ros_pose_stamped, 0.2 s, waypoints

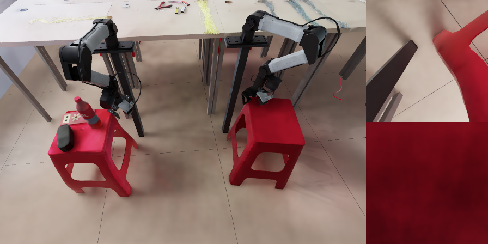R -91 -420 -327, 4 11 -99, -53 84 8, 98. L -143 348 -324, 7 -12 -99, -79 60 -13, 98. Camera -954 8 550, 63 -1 -78, -4 -100 -2
right_pose: {position: {x: -0.0907, y: -0.4199, z: -0.3267}, orientation: {x: -0.275, y: 0.960, z: 0.050, w: 0.034}}
right_gripper: {position: 0.0982}
left_pose: {position: {x: -0.1425, y: 0.3482, z: -0.3237}, orientation: {x: -0.439, y: 0.896, z: -0.069, w: 0.006}}
left_gripper: {position: 0.0982}

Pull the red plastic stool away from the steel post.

right_pose: {position: {x: -0.1056, y: -0.4939, z: -0.3236}, orientation: {x: -0.225, y: 0.974, z: -0.002, w: 0.022}}
left_pose: {position: {x: -0.1429, y: 0.3838, z: -0.3320}, orientation: {x: -0.438, y: 0.899, z: 0.008, w: -0.012}}
